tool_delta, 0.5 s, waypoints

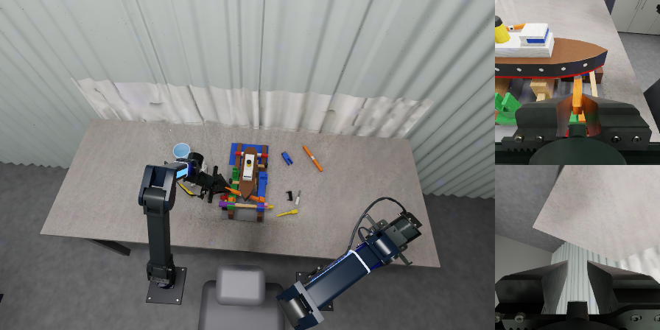R 450 858 203, 52 80 30, -51 2 86, 25. L -78 1034 438, 83 55 -13, -9 -11 -99, 12. Camera 1173, 0 88 47, 100 0 0

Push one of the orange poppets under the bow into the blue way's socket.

R500500500500500500501 L501500510500500500488
